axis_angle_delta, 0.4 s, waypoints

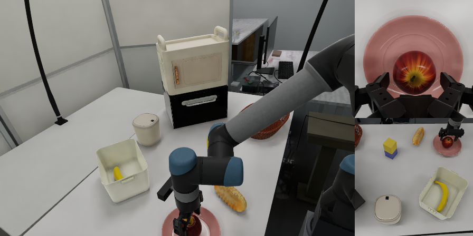R 428 341 70, -1 0 -100, 0 -100 0, 85. Camera 170 690 758, 51 -68 -53, -83 -55 -10

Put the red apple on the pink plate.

position: 0.2 0.1 3.2; rotation: 0.13 -0.97 0.18 0.6; gripper: 8.5
